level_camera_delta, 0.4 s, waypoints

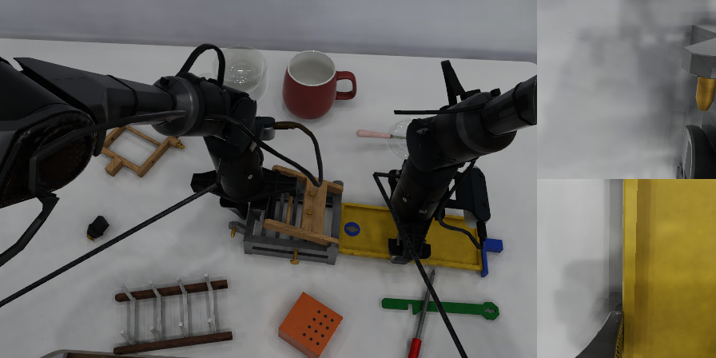R 194 669 335, 0 100 0, -13 0 -99, 84. L -23 655 362, 14 99 -3, 98 -14 -13, 14. Camera 694, 0 84 54, 100 0 0

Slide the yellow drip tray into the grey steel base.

R492500500500500500459 L500500500500500500486
